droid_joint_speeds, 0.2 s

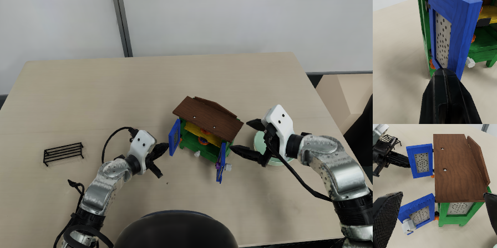R joints -47 -70 10 -1 57 43 47, 351 -146 213, 54 74 -40, 81 -59 0, 81. L joints -39 27 -12 3 -23 32 -28, 395 36 109, 67 -70 -26, -72 -69 -1, 0. Camera 19 2 671, 63 -3 -78, -2 -100 2

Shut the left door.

[0.00, 0.00, 0.00, 0.00, 0.00, 0.00, 0.00, 0.00, 0.04, -0.16, -0.12, -0.23, 0.03, 0.16, 0.25, 1.00]
